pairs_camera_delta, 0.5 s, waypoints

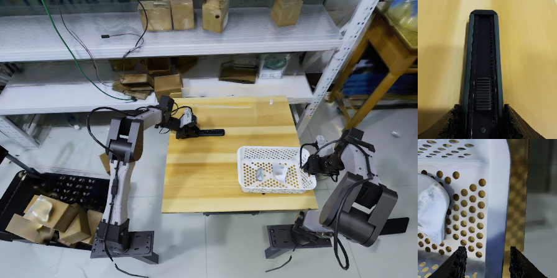R 385 117 866, -20 31 93, 98 13 16, 36. L -56 -30 1054, 84 30 45, 0 83 -56, 34. Camera 876, -2 -55 -83

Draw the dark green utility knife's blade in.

R: position x=-21 y=-78 z=-24 rotation rx=+5.3 ry=-7.3 rz=-6.9 grip=-10 | L: position x=+0 y=+4 z=+3 rotation rx=-0.6 ry=-0.7 rz=+0.4 grip=-34
